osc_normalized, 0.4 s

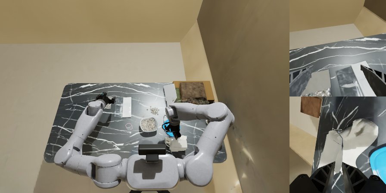R 230 -197 95, -51 -15 -85, 81 24 -53, 10. L 552 310 169, 77 -19 -61, -24 -97 0, 83. Camera -40 25 1238, 48 1 -88, -1 -100 -1

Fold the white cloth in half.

[0.088, 0.025, -0.136, -0.021, 0.043, 0.008, 1.00, 0.000, 0.000, 0.000, 0.000, 0.000, 0.000, -1.00]
